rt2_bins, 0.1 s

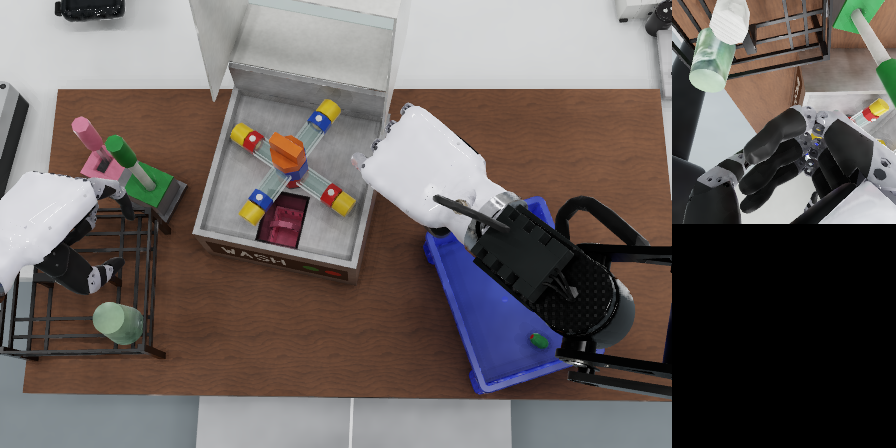R 390 -28 252, 2 33 -94, 62 73 27, 51, tips -57 105 188, -62 177 204, -63 120 151, -83 124 141, -103 129 132. L 343 242 233, -4 -63 -78, 99 -15 7, 39, tips 36 109 188, 38 183 198, 43 127 147, 64 131 139, 85 135 132. Camera 159 4 976, 26 3 -96, 2 -100 -3

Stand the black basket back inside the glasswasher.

0 126 121 128 132 135 127 121 128 128 128 128 128 128 128 128 128 128 128 128 128 128 128 125 134 124 130 125 119 129 128 128 128 128 128 128 128 128 128 128 128 128 128 128 128
